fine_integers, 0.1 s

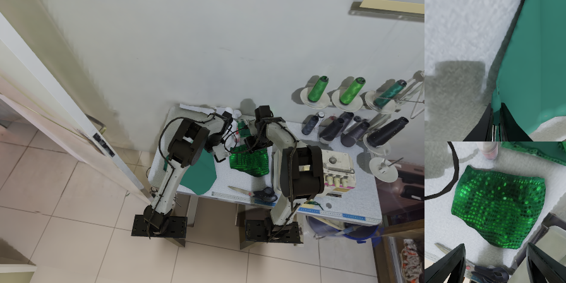R 344 -160 156, 16 8 -98, 43 -90 0, 62. L 378 41 39, -2 18 -98, -60 78 16, 8. Camera -124 22 1047, 48 1 -88, 4 -100 1
34445,-15958,15559,-30161,-6755,-2751,6186,37804,4146,3929,-9850,29291,2829,813

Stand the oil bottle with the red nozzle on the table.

34421,-15940,15591,-30147,-6754,-2764,6204,37921,3933,4019,-9762,29203,2763,0
